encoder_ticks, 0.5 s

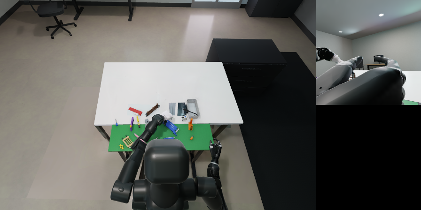R joints 20 -27 -3 -21 38 -15 -23, 317 -379 169, 78 41 47, 50 -87 -6, 25, tips 2 91 167, 2 135 185, -10 96 122, -27 101 119, -48 106 117. L joints -62 -2 -26 41 64 -10 -46, 543 -84 50, -1 -2 -100, 69 -72 1, 63, tips -5 87 166, -4 164 173, 7 110 114, 24 113 115, 42 111 114. Camera -88 40 1249, 56 -3 -83, -4 -100 1
2275,1746,2017,1810,2484,1875,1787,25,2,91,167,2,135,185,-10,96,122,-27,101,119,-48,106,117,1348,2022,1758,2514,2779,1940,1530,63,-5,87,166,-4,164,173,7,110,114,24,113,115,42,111,114

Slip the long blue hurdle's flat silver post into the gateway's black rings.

2275,1746,2017,1810,2484,1875,1787,28,2,91,167,2,134,185,-10,96,122,-27,101,119,-48,106,117,1314,2047,1748,2635,2653,1894,1591,69,-5,88,166,-4,164,173,7,110,114,24,113,115,42,111,114
